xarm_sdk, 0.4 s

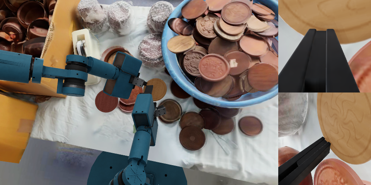R 411 -72 62, 79 -1 -61, -60 -18 -78, 68. L 472 -31 17, 10 -49 -87, -93 28 -26, 0. Camera 260 -132 768, 22 14 -96, 12 -99 -12
right.set_servo_cartesian([410.7, -71.7, 61.9, -128.3, -8.6, -84.1])
right.set_gripper_position(805)
left.set_servo_cartesian([471.6, -30.5, 17.3, -163.3, -25.3, -114.0])
left.set_gripper_position(0)

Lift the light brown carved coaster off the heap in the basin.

right.set_servo_cartesian([414.0, -67.4, 43.8, -128.2, -8.9, -84.8])
right.set_gripper_position(790)
left.set_servo_cartesian([470.6, -28.8, 15.3, -163.5, -25.1, -113.9])
